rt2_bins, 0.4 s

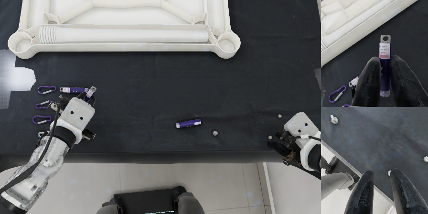R 224 -301 49, 47 36 -81, 57 -82 -4, 19. L 355 118 84, 81 -37 -45, -54 -78 -33, 12. Camera 149 -8 719, 26 -5 -96, -11 -99 3

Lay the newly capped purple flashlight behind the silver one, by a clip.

0 130 126 115 125 129 129 192 130 133 126 126 139 160 255
